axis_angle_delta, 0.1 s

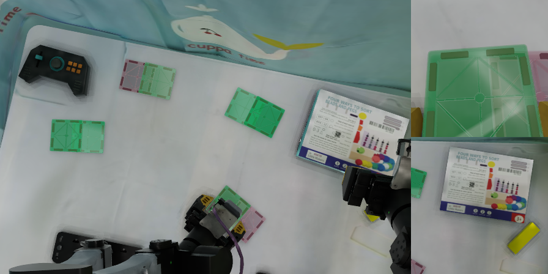R 279 -271 303, 47 0 -89, 3 -100 2, 93. L 149 -31 17, 59 -40 -70, -48 -87 9, 74. Camera 220 32 1087, 9 1 -100, 20 -98 1

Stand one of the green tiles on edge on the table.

left position: 0.0 0.2 1.3; rotation: 0.98 0.19 -0.02 0.6; gripper: 6.2
